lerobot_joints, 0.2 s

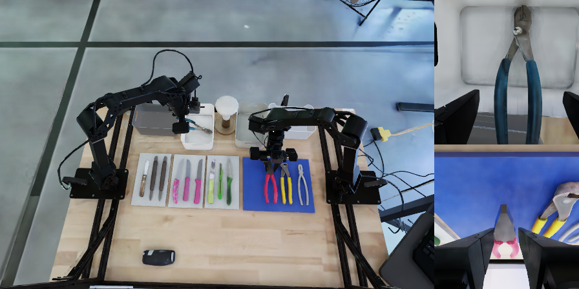R joints -29 112 69 -65 -30 -125, 64 -182 50, -57 2 -82, -2 -100 0, 29. L joints 43 106 82 -55 5 41, 250 161 111, 7 -19 -98, -100 -2 -6, 69. Camera -290 25 1024, 43 1 -90, 2 -100 0
{"right_j1.pos": -28.8, "right_j2.pos": 112.4, "right_j3.pos": 69.0, "right_j4.pos": -65.2, "right_j5.pos": -30.2, "right_j6.pos": -124.6, "right_grip.pos": 37, "left_j1.pos": 43.2, "left_j2.pos": 106.3, "left_j3.pos": 82.4, "left_j4.pos": -54.7, "left_j5.pos": 5.3, "left_j6.pos": 40.9, "left_grip.pos": 86}

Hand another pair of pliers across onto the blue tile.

{"right_j1.pos": -28.8, "right_j2.pos": 114.6, "right_j3.pos": 67.2, "right_j4.pos": -60.9, "right_j5.pos": -30.2, "right_j6.pos": -124.6, "right_grip.pos": 0, "left_j1.pos": 42.8, "left_j2.pos": 108.6, "left_j3.pos": 80.1, "left_j4.pos": -50.1, "left_j5.pos": 5.1, "left_j6.pos": 40.6, "left_grip.pos": 86}
